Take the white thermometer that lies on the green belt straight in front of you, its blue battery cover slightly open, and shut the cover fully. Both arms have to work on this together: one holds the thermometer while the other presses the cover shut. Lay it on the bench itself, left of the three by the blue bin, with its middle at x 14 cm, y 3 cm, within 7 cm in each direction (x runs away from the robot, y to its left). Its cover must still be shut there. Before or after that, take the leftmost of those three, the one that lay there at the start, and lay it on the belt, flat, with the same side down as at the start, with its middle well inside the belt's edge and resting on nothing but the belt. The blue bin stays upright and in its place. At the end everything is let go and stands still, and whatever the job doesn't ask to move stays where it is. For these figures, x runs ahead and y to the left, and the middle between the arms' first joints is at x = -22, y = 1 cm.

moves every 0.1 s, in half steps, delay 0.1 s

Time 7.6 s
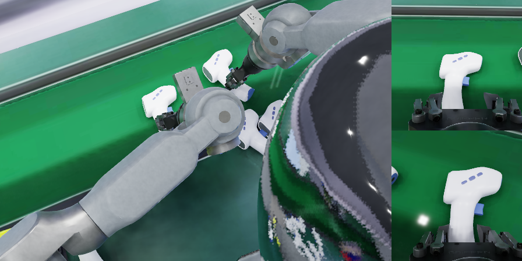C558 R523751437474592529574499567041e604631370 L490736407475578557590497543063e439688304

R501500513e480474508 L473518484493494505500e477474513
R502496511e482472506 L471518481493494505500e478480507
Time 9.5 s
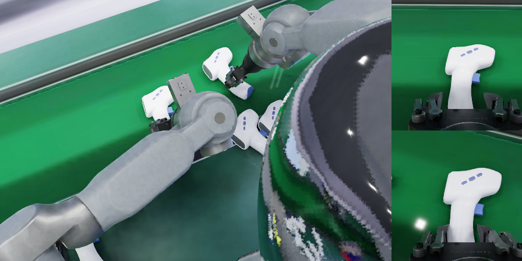C558 R523752440474591531575499567049e600628371 L485746409472579554589500545063e437685306

R503504497500500500506e480478506 L492536510e496488509
R511474488502494500500 L494516509500502502460
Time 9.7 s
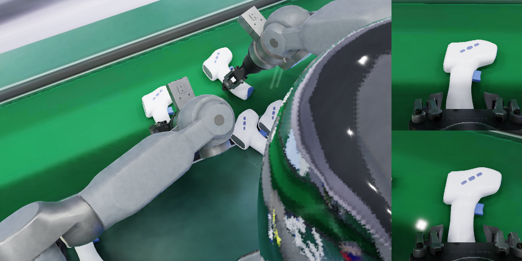C558 R523752440473591531575499566060e600627371 L484751410472580554589500545063e438684307

R515448477503492505500 L495506503500502500460
R515446481503496507500 L500500502500500500460
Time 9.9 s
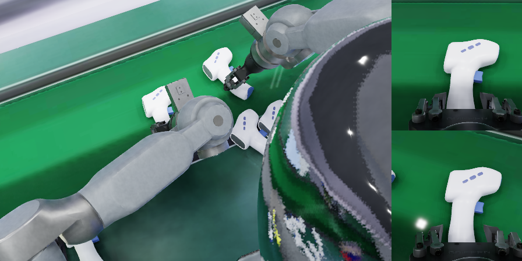C558 R524749438472591532573499568061e602624371 L484752411472580554589501545046e437684307

R503452466504494509500 L502500500500500500460
R496452452508490512500 L502500500500500500460e492486510
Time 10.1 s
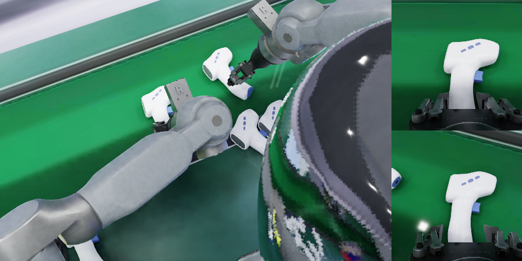C558 R525743437469589533572499569061e607620368 L483752411472580554589501545041e437683308

R496450444507488514500 L502500500500500500460e489482512
R483468437507488516500
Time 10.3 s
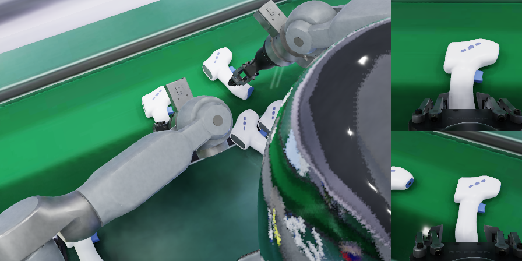C558 R525737432464587535569500572061e613618366 L484752411472580554589501545041e437682308

R470484432507488516500
R466494423505486513500
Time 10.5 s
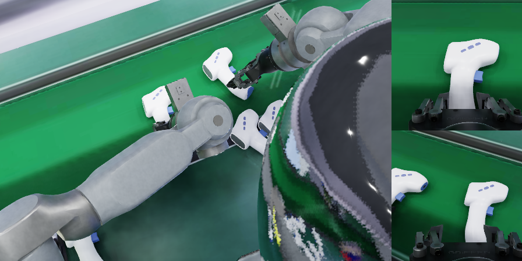C558 R522734427457583536566501575061e618617363 L484752411472580554589501545041e437682309

R479498448502492509500
R478500450504492509460e521514488 L500492500e487478511
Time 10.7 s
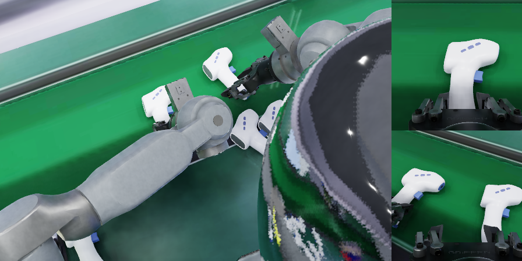C558 R519733421452580536562502578061e621617362 L483752411472580554589501545041e436682309

R470500442507490514460e525522487 L500482500e484474515
R464504422505488515460 L498476502
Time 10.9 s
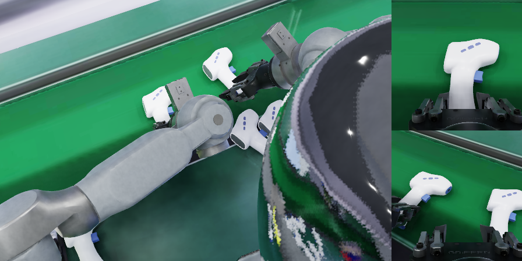C558 R516731417448577537560501580040e623619360 L484752411472580553589501545041e436680310

R479504448502492509469 L500486500
R479504448500492508480 L498484498500502500490
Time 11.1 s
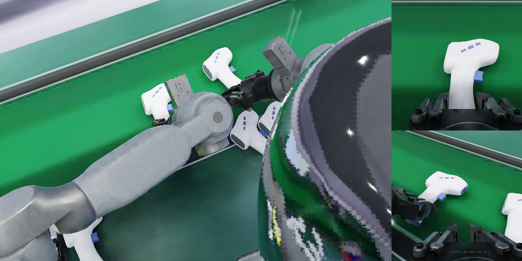C558 R513731411443573537556502583013e625621359 L484750411472580554589501545041e435679311

R470502440505490513493 L495476497500504500490
R466506423505488515500 L494470499e476474507
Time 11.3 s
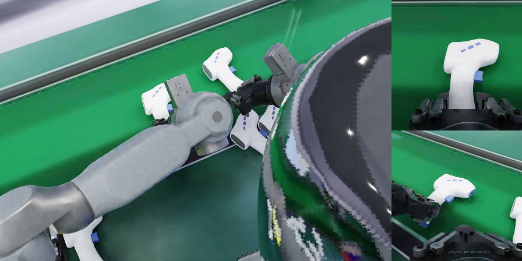C558 R510730407439570537554502584000e626621359 L483748411473580554590501544041e434678311

R482510445500492508500e510522494 L498478500e481472510
R481506449500492508500e510524494 L493478494502506500490
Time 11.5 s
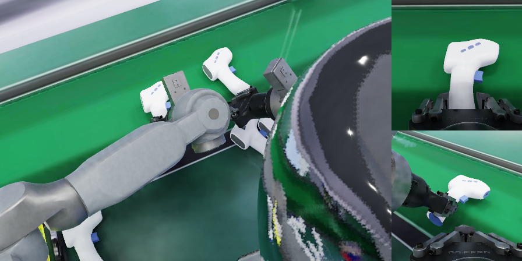C558 R507730401434566536550502587000e627624358 L483746410473580554590501544041e432676311

R468498442505490513500 L487478487500510500490
R464502424505488513500 L483472486500510500490
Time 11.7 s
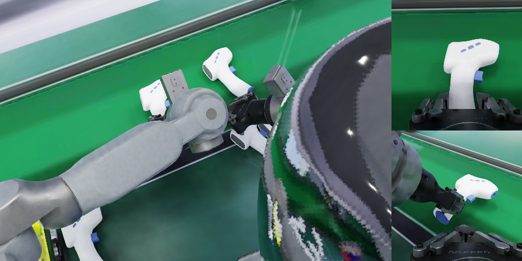C558 R504729397431562536547502588000e628626358 L482744409474580555591501541041e429674311

R479508446500492508500 L495478493500508500490
R470512450500490508500 L492484490500508500490e470474495
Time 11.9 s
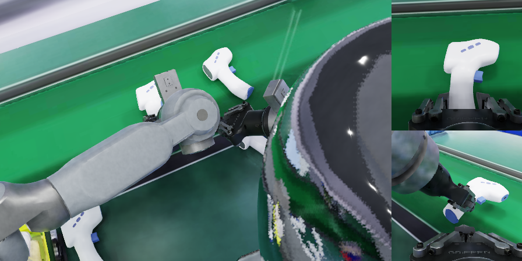C558 R501728391427558535544501590000e627628358 L480742408476580555592501539041e426672309

R454512449505488513500 L487486485500512498490e459468489
R451518444505488513500e477544511 L477484485502512500490
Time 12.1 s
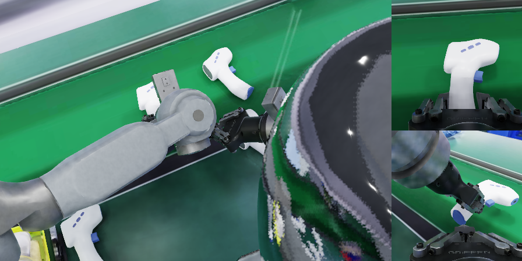C558 R497728388423554534540501591000e626630359 L479740407478580556594500535041e423670309

R471518463503492507500e489534506 L490488488502508500490
R473518484499496504500 L496492491500508500490
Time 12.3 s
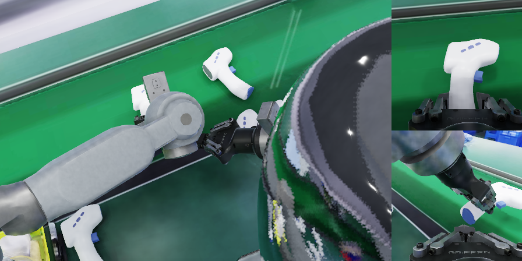C558 R492729383419550532537500593000e624634360 L477739406480580557595500532041e419668307

R468518497501496504500 L493492492500508500490
R470520495499496504500 L488492491
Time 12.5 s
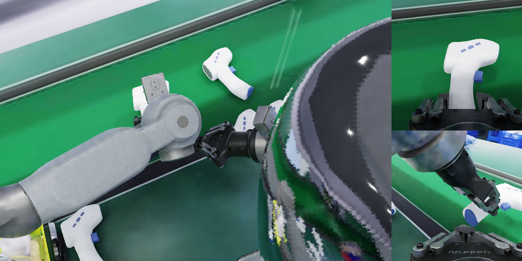C558 R489730382418548531535500594000e622636361 L476739405482580558596500529041e417667306

R479520495499498504500 L495494493500506500490e482480498
R482516496 L497494493e484478500
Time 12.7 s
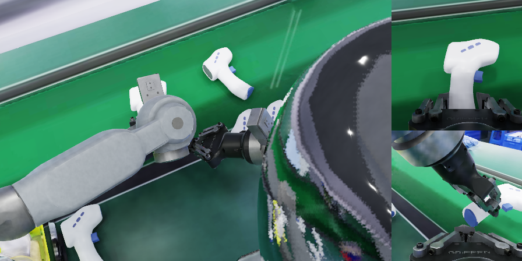C558 R486731383417547531534499594000e619638362 L475738404483580558596500528041e415666305

R487516495498498502500 L493494496
R489512495 L497498495500502500490
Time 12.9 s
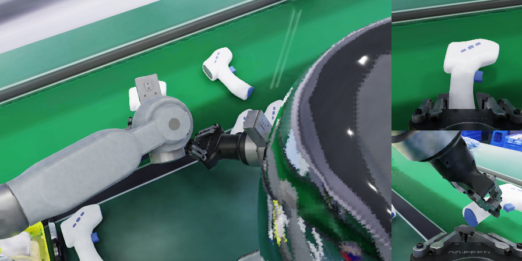C558 R484732383416546530534499594000e618639363 L475738403484580558596501526041e414664304

R489512493500498500500 L497498495
R489512493 L497496497500504500490
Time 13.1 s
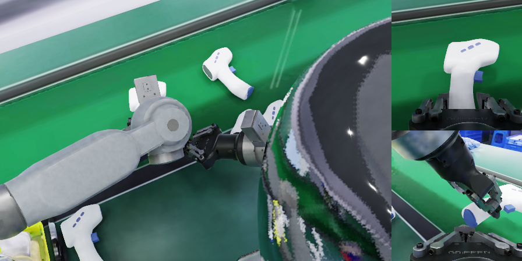C558 R483733383416545530533499594000e617640363 L474738403484580558597500526041e413664304

R491512494498498502500e494512501 L497496497
R491510494e494514501 L495496497
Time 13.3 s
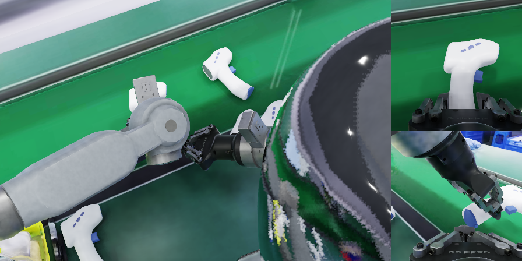C558 R482733383416545530533499594000e616641364 L474737403485580558597500525041e413664303

R497510495 Le495484505
R499508494 Le495484505
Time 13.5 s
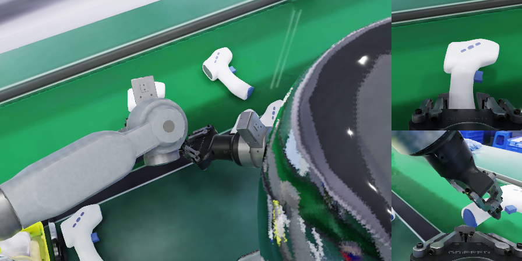C558 R481734383416545530533499594000e616642364 L474737402485580558597500524041e412663303

R502508492
R500508492
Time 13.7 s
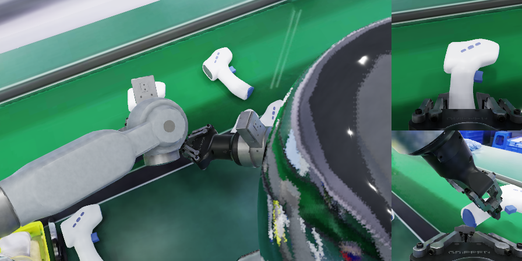C558 R481734384416544530533499594000e615642364 L474737402485580559597500524041e412662304

R500508492
R501504494
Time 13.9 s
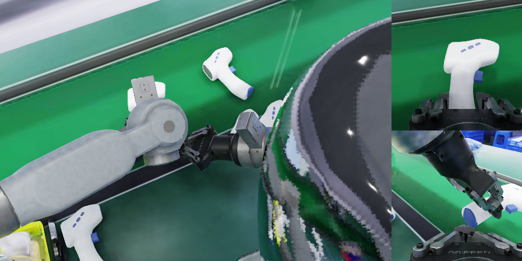C558 R481734383416545529533500595000e615642364 L474737402485580559597500524041e412662304

hold
hold
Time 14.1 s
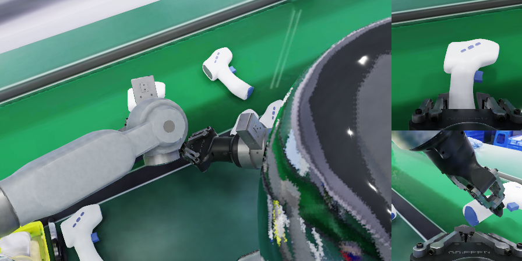C558 R481735383416545529533500595000e615642364 L474737402485580559597500524041e412662304

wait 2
R493500511
R487498524
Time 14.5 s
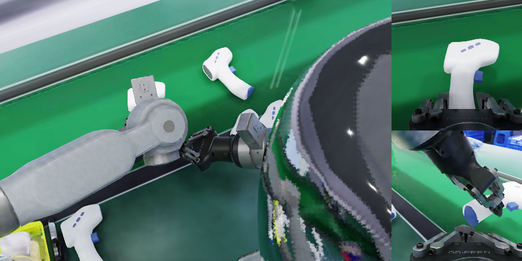C558 R481735383416545529532500595000e615642364 L474737402485580559597500524041e412662304

R485498529
R488498526
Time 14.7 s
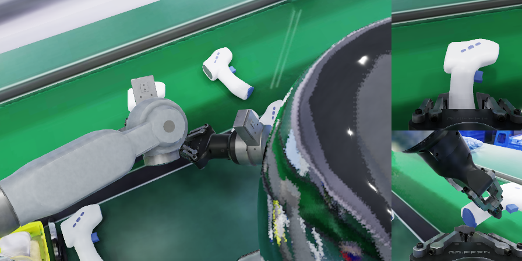C558 R480735385415545529532501595000e613642365 L474737402485580559597500524041e412662304

R494500519
R494500517
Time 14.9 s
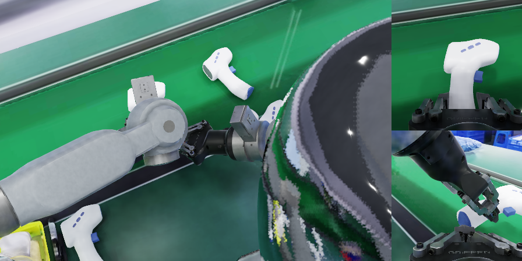C558 R479734387415545529532500595000e612642365 L474737402485580559597500524041e412661304

R497500512
R500500508
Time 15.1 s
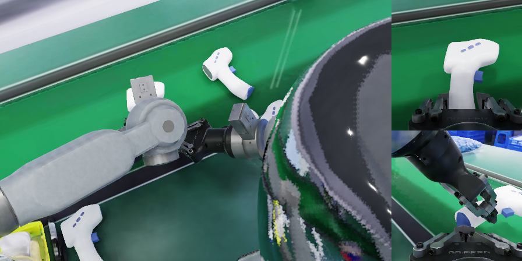C558 R478734387415545528532501595000e612642365 L473737402485580559597501525041e412661304

R507500495
R514500485
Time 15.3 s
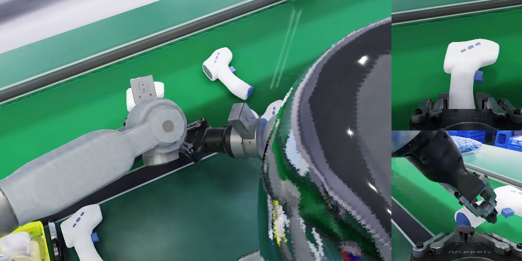C558 R478734387415545528532500595000e612642365 L473737402485580559597501525041e412661304

R526484473e539500480
R536468467e555492473
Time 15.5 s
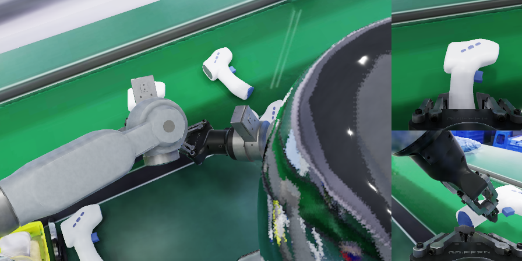C558 R480734386416545529532500595000e614642364 L474737402485580559597500524041e412661304

R540460468
R538458466
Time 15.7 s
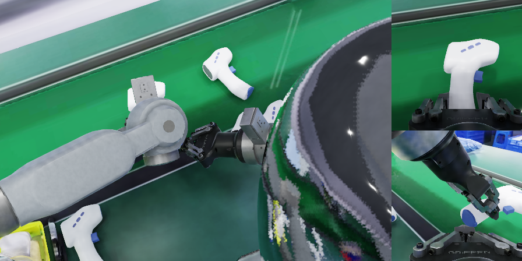C558 R484731382416545529532500595000e620641361 L474737402485580559597500524041e412661304

R523474480
R506492493
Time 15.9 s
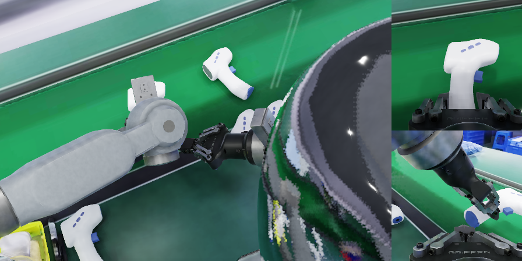C558 R487727379416545529532500595000e624639359 L474737402485580559597500524041e412661304

hold
hold
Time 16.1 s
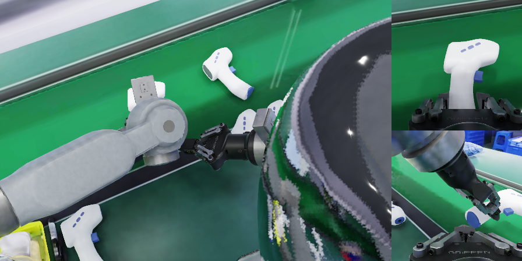C558 R487726379415545529532500595000e624639359 L474737402485580559597500524041e412661304

hold
R484524509
R465546519
R471542518
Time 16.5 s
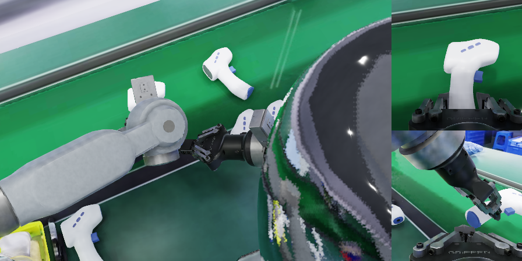C558 R485729380415545529532500595000e622640360 L474737402485580559597500524041e412661304

R478526526
R476518536
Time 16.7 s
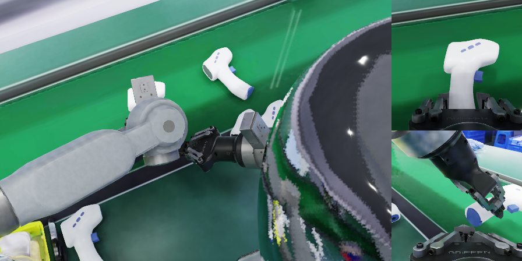C558 R482733382416545529532500595000e618643362 L474737402485580559597500524041e412661304

R478510536e483520504
R485504531e492518500
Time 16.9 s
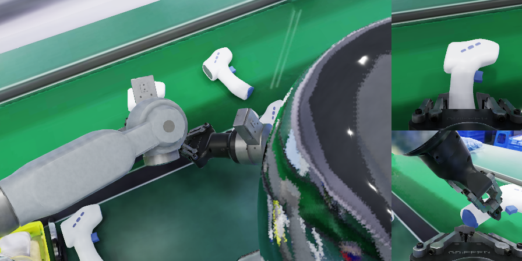C558 R479734385415545529532500595000e615644363 L474737402485580559597500524041e412661304

R491502521
R493500515
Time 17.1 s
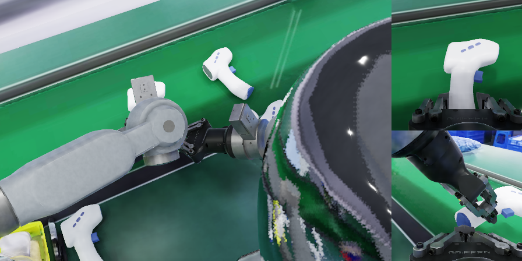C558 R478734387415545529532500595000e615645363 L474737402485580559597500524041e412661304

R495500511
R500500510 L504500499
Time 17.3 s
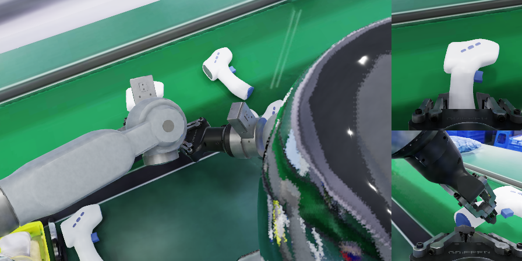C558 R477734388415545528532500595000e614646364 L473737403484580559597501525041e412661304

R510500494 L506500499
R517500479 L506500499
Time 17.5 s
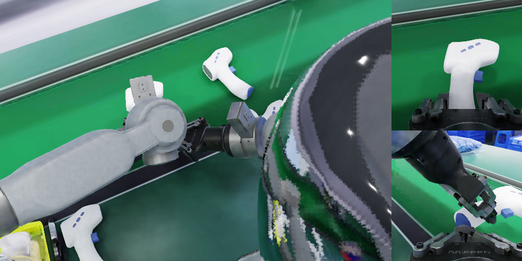C558 R478734388415545528532500595000e614646363 L473737403484580559597501525041e412661304

R528484467
R535470463 L494500501
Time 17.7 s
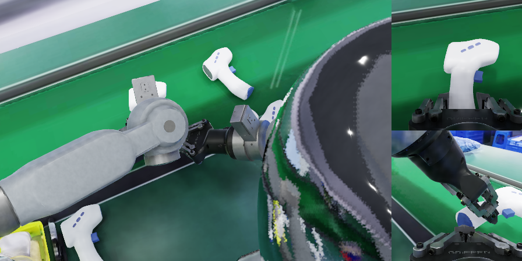C558 R480734386416545529533500595000e616645362 L474737402486580559597500524041e412661304

R538458467 L494500501
R538458467e557484466 L496500501
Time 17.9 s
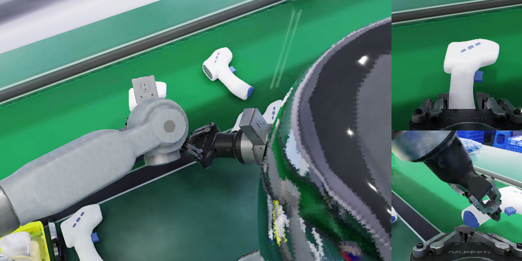C558 R483730382416545529533500595000e621643360 L474737402485580559597500524041e412661304

R523474479e538496476 L496500501
R506492491
